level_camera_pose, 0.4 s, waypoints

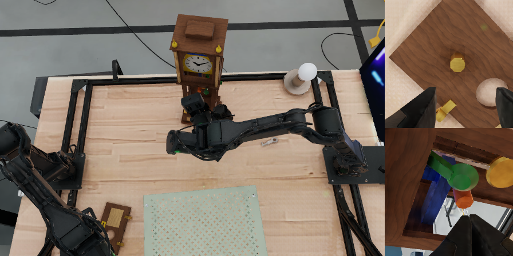R -14 792 453, -12 22 97, 32 93 -18, 0. L -300 939 52, -9 99 -8, -55 2 84, 35. Camera 1009, -3 91 41, 100 4 0
R497698363488522597532593482000 L425735263491599492445502584035

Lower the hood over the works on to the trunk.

R497698363488522597532593483000 L424736262489599494446500584034
